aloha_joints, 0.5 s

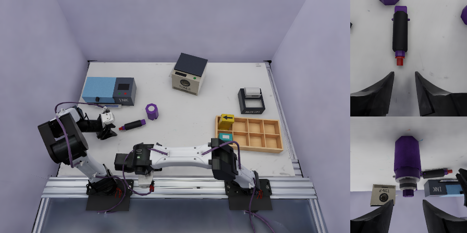R joints 86 125 111 -74 31 -95, 144 122 136, 49 2 -87, 0 100 2, 58. L joints 30 98 52 -56 53 107, 262 314 42, 27 -76 -59, -94 -33 -1, 41. Camera -150 10 957, 47 1 -88, 0 -100 -1
[0.521, 1.702, 0.905, -0.977, 0.932, 1.859, 0.48, 1.500, 2.174, 1.939, -1.285, 0.536, -1.653, 0.68]

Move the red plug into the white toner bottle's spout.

[0.457, 1.664, 0.944, -0.984, 0.884, 1.780, 0.48, 1.500, 2.174, 1.939, -1.285, 0.536, -1.653, 0.68]
